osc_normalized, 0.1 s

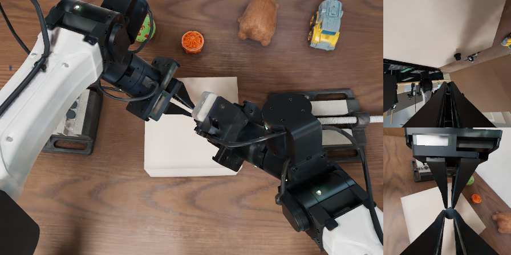R 318 -14 182, 51 69 -51, 85 -47 22, 15. L 333 11 177, -21 -70 -68, 86 -46 21, 8. Camera 151 -2 712, 27 1 -96, 3 -100 -1

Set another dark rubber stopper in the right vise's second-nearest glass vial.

[0.000, 0.000, 0.000, 0.000, 0.000, 0.000, 0.76, 0.000, 0.000, 0.000, 0.000, 0.000, 0.000, 0.86]
